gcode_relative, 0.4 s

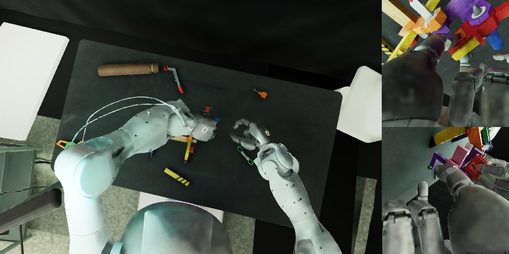R 441 -148 115, -5 74 -67, -89 27 36, 23, tips -48 -80 197, -45 -109 197, -27 -79 96, -7 -82 91, 12 -87 82. L 431 -26 159, 22 -4 -97, 2 -100 5, 12, tips -46 84 191, -48 107 193, -26 78 96, -7 82 92, 11 86 82. Camera 381 10 1287, 4 1 -100, 16 -99 0

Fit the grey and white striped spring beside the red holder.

T1 G91 G1 X-38.8 Y-6.0 Z-40.6 A-10.9 B-4.9 C3.6 S25.8
T2 G91 G1 X0.0 Y0.0 Z0.0 A0.0 B0.0 C0.0 S0.0
